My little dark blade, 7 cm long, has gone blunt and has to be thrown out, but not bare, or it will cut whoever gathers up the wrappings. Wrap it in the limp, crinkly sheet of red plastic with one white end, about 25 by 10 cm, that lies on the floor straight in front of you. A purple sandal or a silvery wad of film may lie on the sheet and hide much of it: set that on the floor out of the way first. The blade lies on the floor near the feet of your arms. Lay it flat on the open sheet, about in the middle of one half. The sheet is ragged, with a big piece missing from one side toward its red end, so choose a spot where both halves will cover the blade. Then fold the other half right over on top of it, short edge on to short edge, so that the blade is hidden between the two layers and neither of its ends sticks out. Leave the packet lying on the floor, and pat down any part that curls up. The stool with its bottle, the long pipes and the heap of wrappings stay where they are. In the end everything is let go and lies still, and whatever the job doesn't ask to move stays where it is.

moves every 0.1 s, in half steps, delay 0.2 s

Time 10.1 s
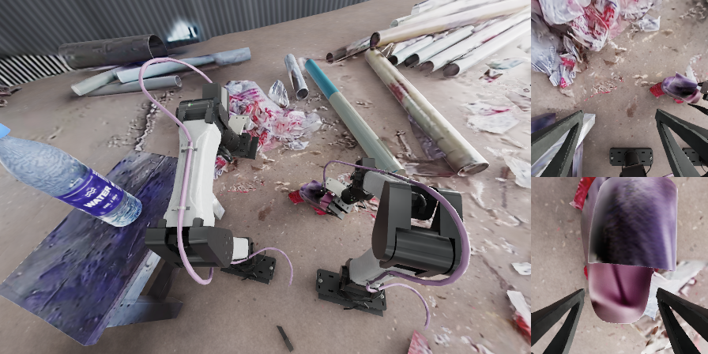C553 R549669335467591523560502580090 L469606355510589545597502475090

R502492497
R504494497
hold
hold
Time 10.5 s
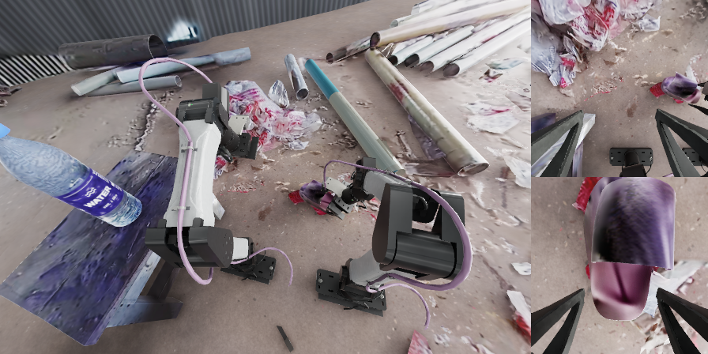C553 R550668335467591524560501580090 L469606355510589545597502475090

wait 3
R498514499
R499526497
R497536501
R495548502
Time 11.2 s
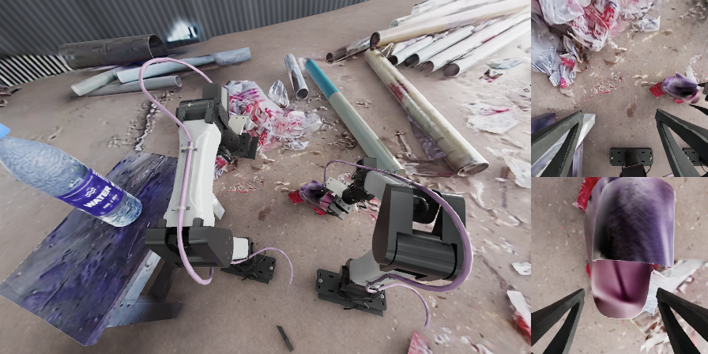C553 R550668335467591524560501580090 L469606355510589545597502475090

R493542501
R495534497
R496524495
R495522493
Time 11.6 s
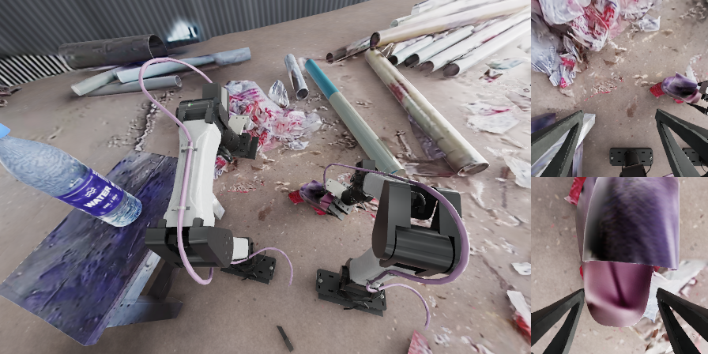C553 R550671336467591525560499580090 L469606355510589545597502475090

R493522492495500502500
R494522490495500502500
R493520492495500502500
R494512494
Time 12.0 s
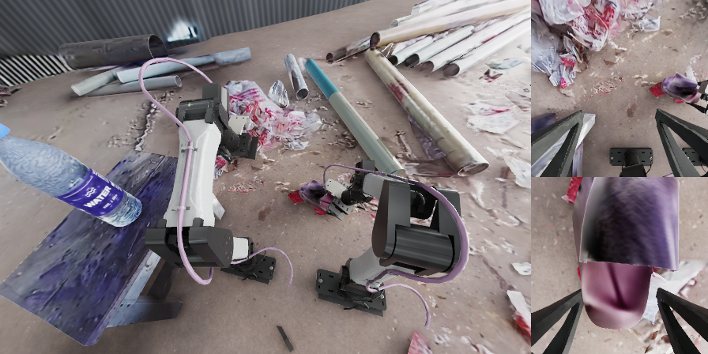C553 R550673336467591525560499580090 L469606355510589545597502475090

R497504498
hold
hold
hold
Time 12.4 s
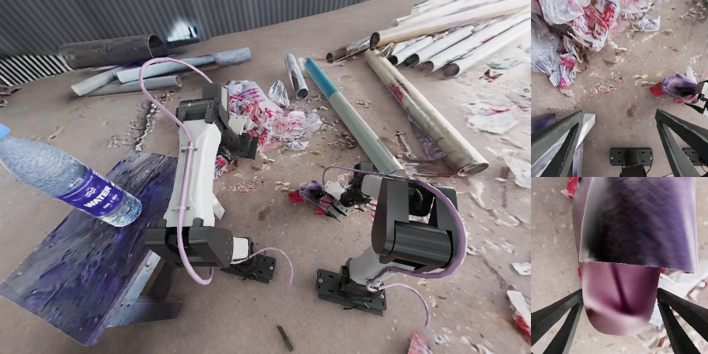C553 R550674335467591524560500580090 L469606355510589545597502475090

hold
hold
R501502498497500501476
R501502498497500501476
R501500498498500499487
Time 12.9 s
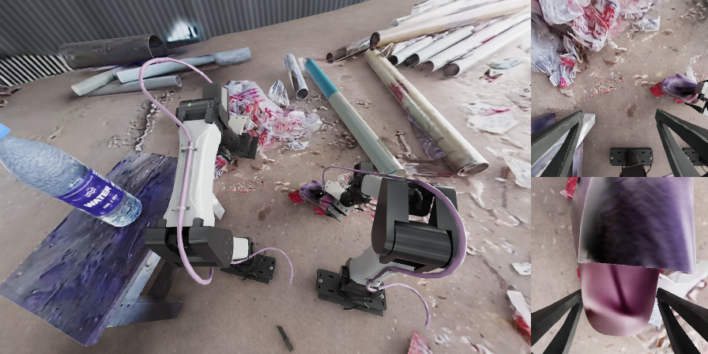C553 R549674335467591524560501580080 L469606355510589545597502475090

R501500498500500500488
R501500498500500500488
hold
hold
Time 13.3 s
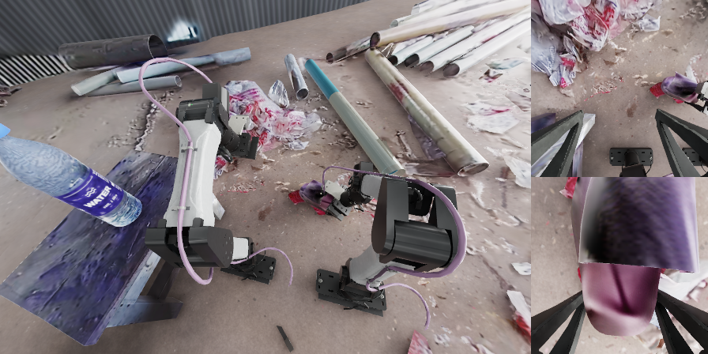C553 R550674335467591524560501580079 L469606355510589545597502475090

hold
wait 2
R500474500497500501490
R501446503
R502426513
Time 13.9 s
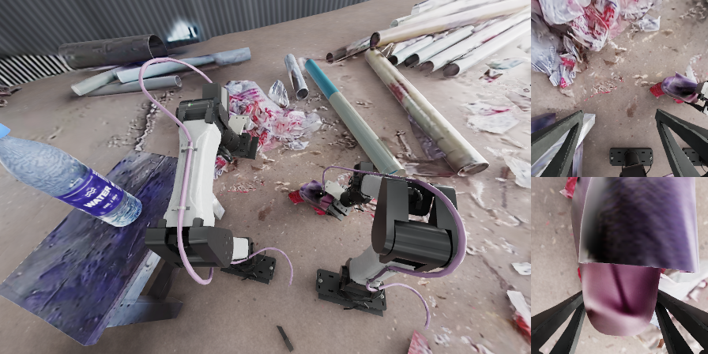C553 R549674335467591524560501580079 L469606355510589545597502475090

R502410529
R502424533509500500490
R498444524509500500490
R493464512506500501490
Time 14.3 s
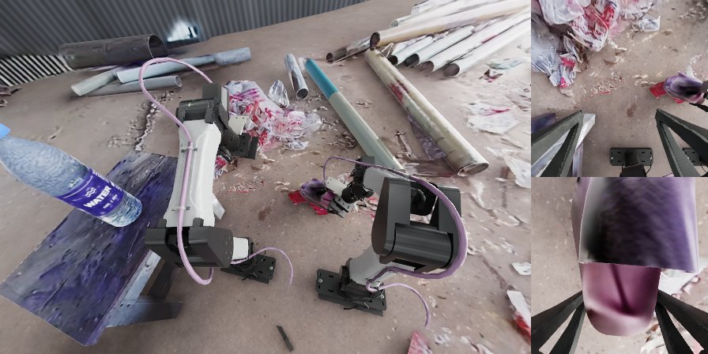C553 R551667336467592520560505580079 L469606355510589545597502475090

R493470512508500502490
R496468519511500501490
R499468522513500501490
R499470522513500501490
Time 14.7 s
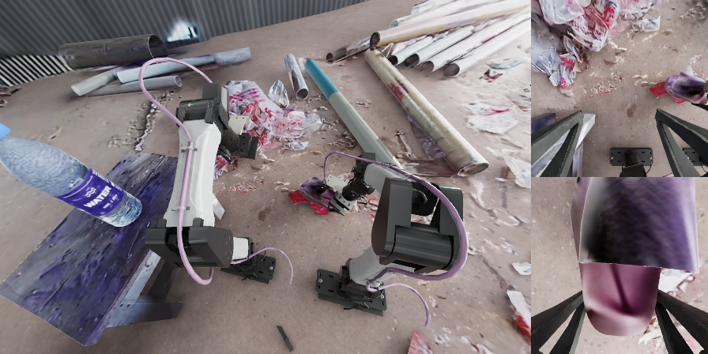C553 R550666335467593517560507579079 L469606355510589545597502475090

R498476520511500501490
R496488511508500502490
R496496507
R495500504
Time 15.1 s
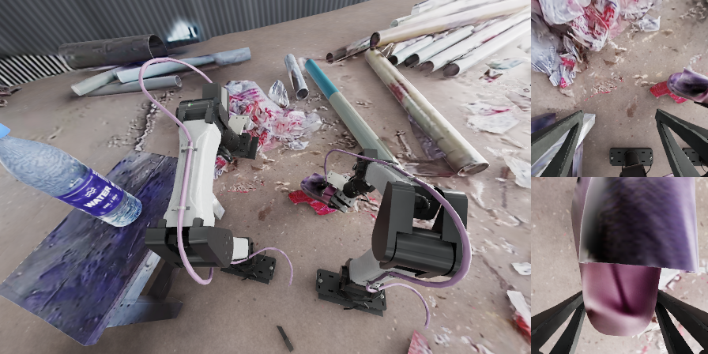C553 R551662337468592521561503579079 L469606355510589545597502475090

R495500502
hold
hold
hold
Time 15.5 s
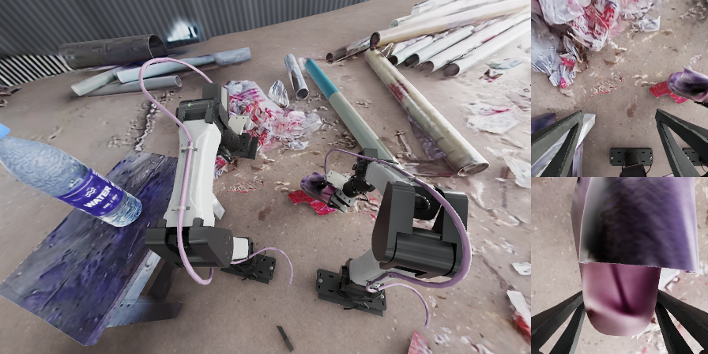C553 R550662338467592522561503579079 L469606355510589545597502475090

R499504497
R500504496
R500504496
R500504496
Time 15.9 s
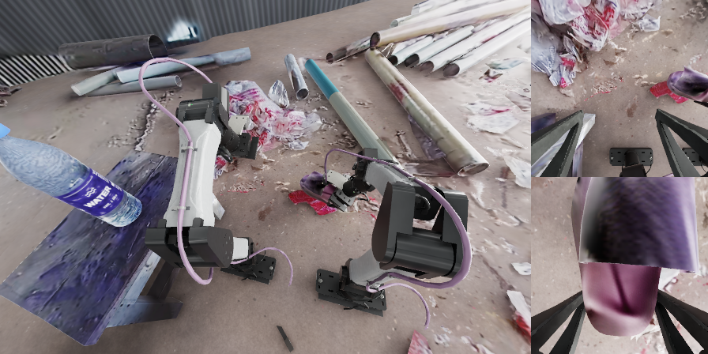C553 R550662338467591523561502580079 L469606355510589545597502475090

R500504496
R500504496
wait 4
R501500531
R501500560
R502500598
R505502622
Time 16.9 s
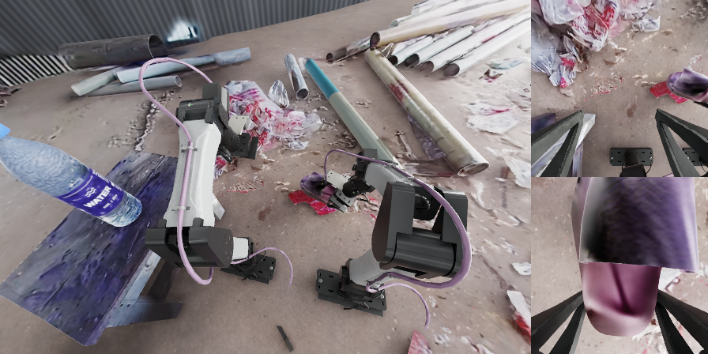C553 R550662340466592522560503580079 L469606355510589545597502475090

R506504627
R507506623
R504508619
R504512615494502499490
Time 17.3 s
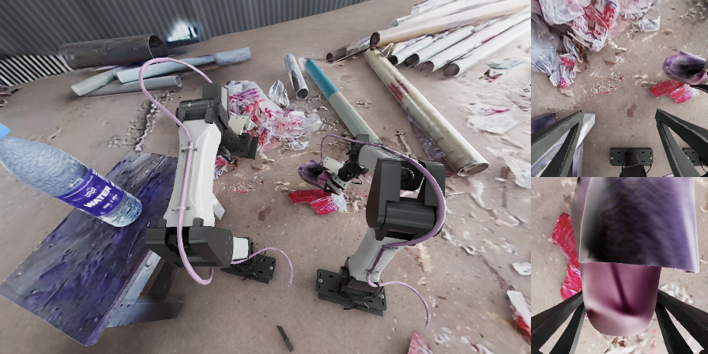C553 R550662360466591525560500580079 L469606355510589545597502475090

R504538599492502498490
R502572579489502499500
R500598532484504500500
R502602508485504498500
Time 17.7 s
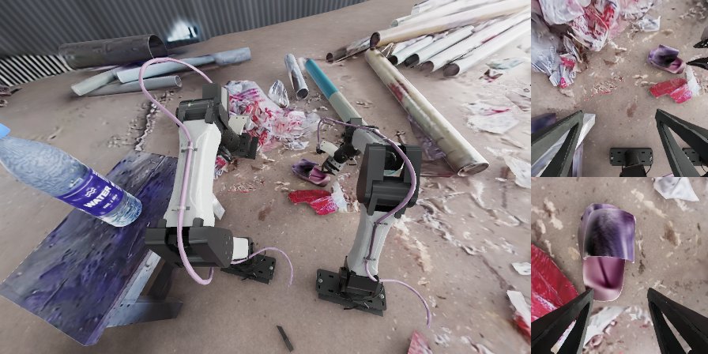C553 R551663380466590528559497580067 L469606355510589545597502475090

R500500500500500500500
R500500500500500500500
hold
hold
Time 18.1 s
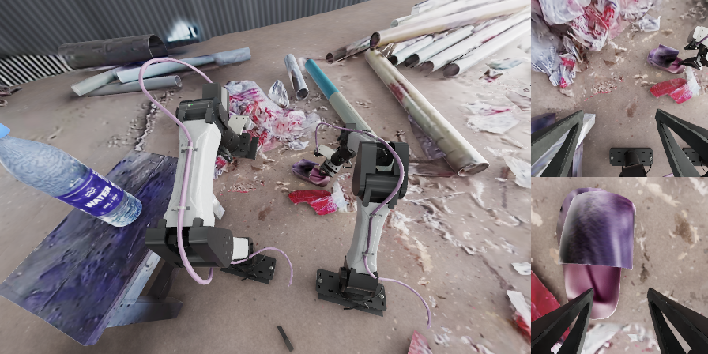C553 R550670381464590525560502580067 L469606355510589545597502475090

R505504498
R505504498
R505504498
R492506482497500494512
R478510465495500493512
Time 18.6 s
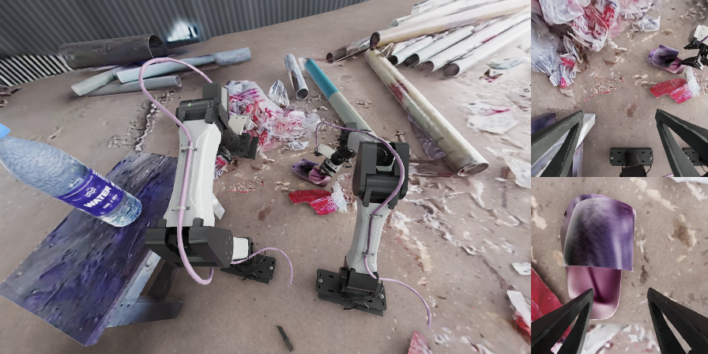C553 R550669381464590525560502580067 L469606355510589545597502475090

R468512450493498492518
R466508451496498491512
R482502474500500491506
R498500492502504492500
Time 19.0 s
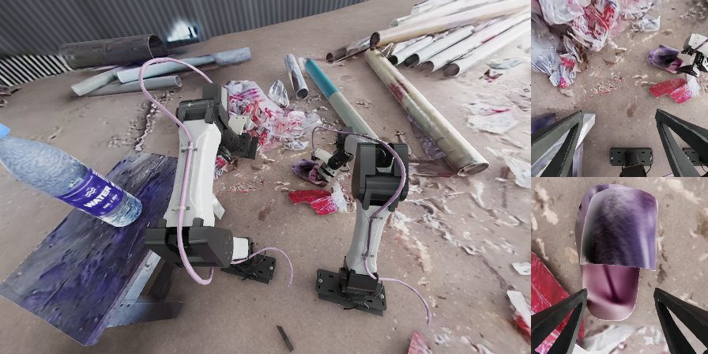C553 R544671374464591520558505582089 L469606355510589545597502475090

R508500502502504492500
R509502500501504494500
R508504498500504496500
R506502497
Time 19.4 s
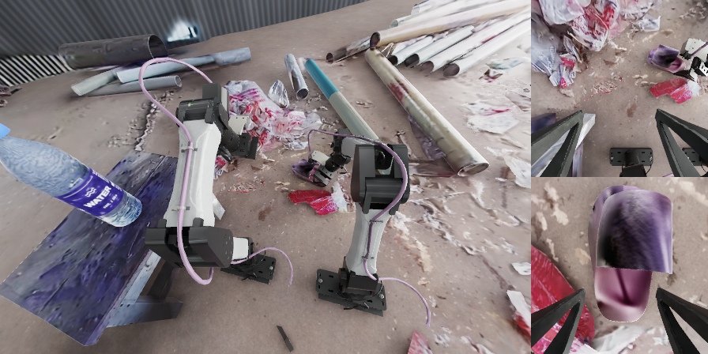C553 R543671373466592521558503582089 L469606355510589545597502475090

R505502498
R504500500
hold
hold
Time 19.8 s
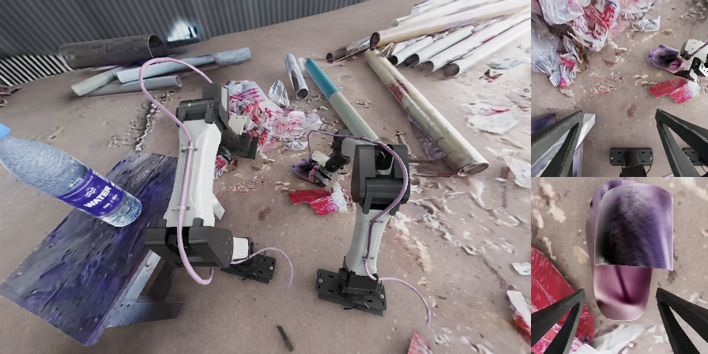C553 R544671372467592521559502581089 L469606355510589545597502475090

hold
hold
R497512498
R495524497502498501500
R493534501
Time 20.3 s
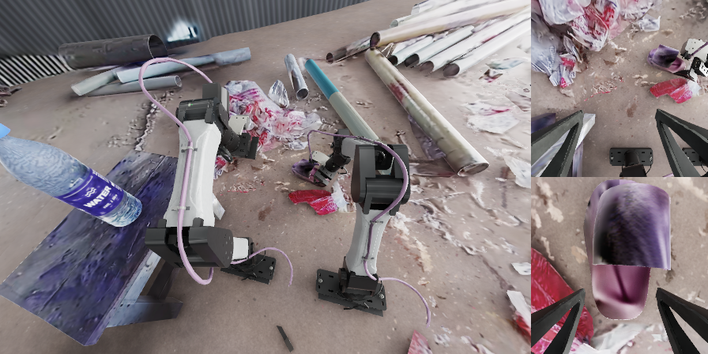C553 R544671373468592522559502580089 L469606355510589545597502475090

R491538509
R493528512
R493526508
R495526502
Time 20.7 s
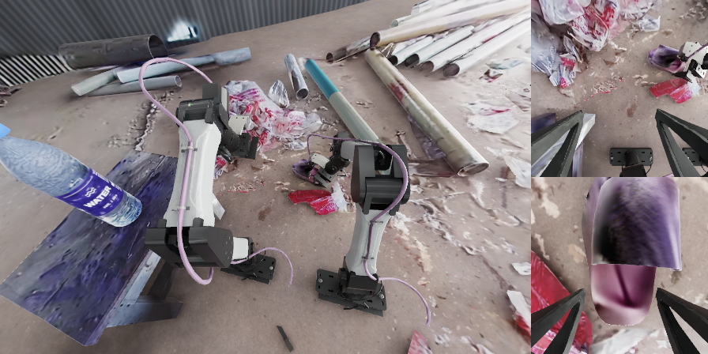C553 R544674373468592524559500581089 L469606355510589545597502475090

R495528497494498503500
R496528495492498502500
R494528494492498502500
R496524495494498503500
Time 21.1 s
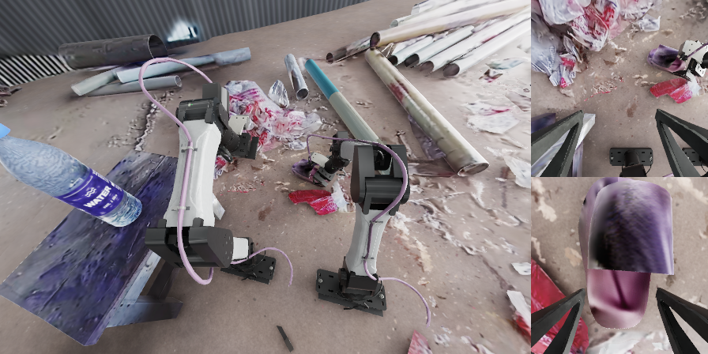C553 R544674374468591525559499581089 L469606355510589545597502475090

R497516498
R496504503
R496498503
R495496504
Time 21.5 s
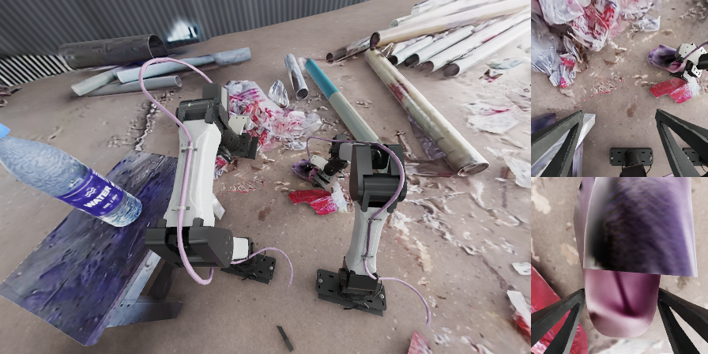C553 R544678372468592521559502581089 L469606355510589545597502475090

R497494505
R497494505
R498496503
hold
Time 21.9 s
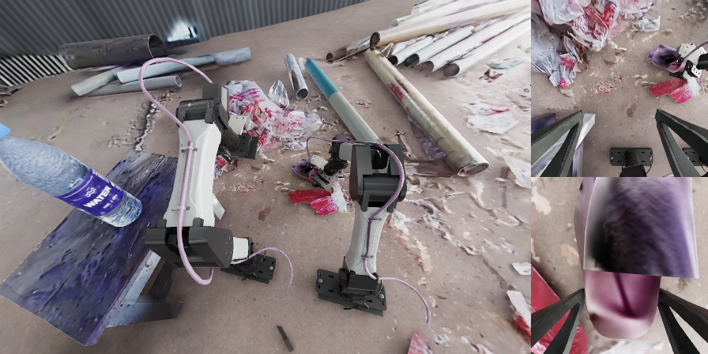C553 R543677373467592522559502581089 L469606355510589545597502475090

hold
hold
R501502498498500499477
R501500498500500500477
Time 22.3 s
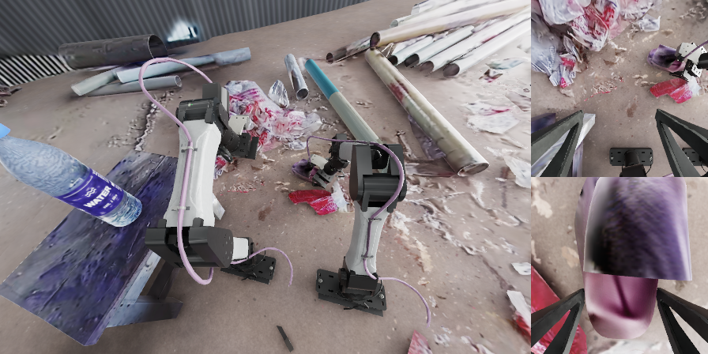C553 R543677373466592522559502581089 L469606355510589545597502475090

R501502498500500500487
R501500498500500500487
R501500498500500500487
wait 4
R502482501
R503462504
R513456521
R524454539
